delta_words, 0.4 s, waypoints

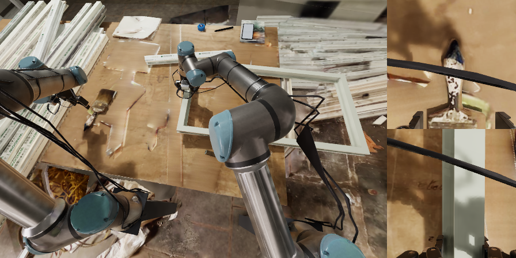R -92 791 610, -7 100 1, -99 -7 13, 44. L -697 745 517, 0 100 0, -95 0 30, 87. Camera 859, -7 90 42, 100 8 0

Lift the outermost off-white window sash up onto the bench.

R left 14 down 19 away 1 tipright 1 close 40 L right 0 open 1
